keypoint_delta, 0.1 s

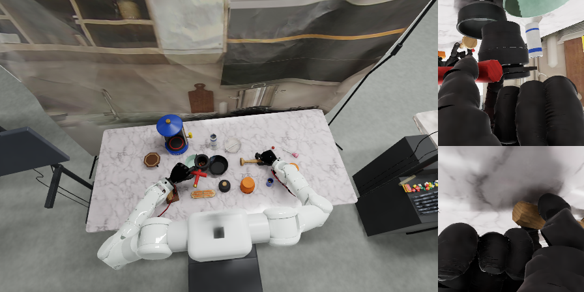R 214 1351 630, -67 74 -6, 8 0 -100, 17, tips 8 -146 196, -5 -161 185, -12 -132 120, 20 -127 119, 24 -145 107. L -174 1213 497, 75 65 11, 22 -41 88, 20, tips -10 141 207, -5 165 191, -15 134 118, 3 130 109, 11 131 104. Camera 1367, -2 88 48, 100 3 0

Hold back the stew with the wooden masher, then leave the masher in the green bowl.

R499490498502500484499499517t500500500i500499500 L507496500490515484499499520t500500500i500501500
